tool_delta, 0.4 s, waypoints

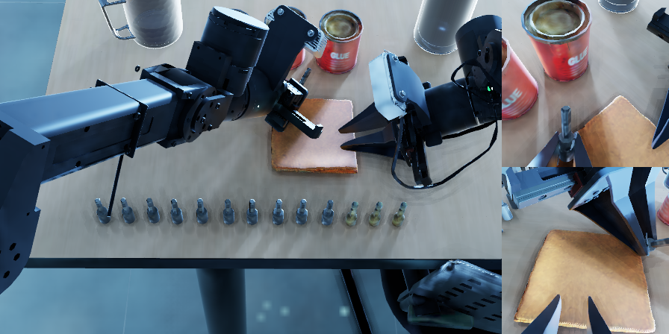R 121 683 458, -89 45 -2, -2 0 100, 20. L 52 671 517, 55 64 54, 70 0 -71, 12. Camera 698, 0 86 52, 100 0 0

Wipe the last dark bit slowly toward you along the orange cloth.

R491499502500498501499 L485512497495495500488
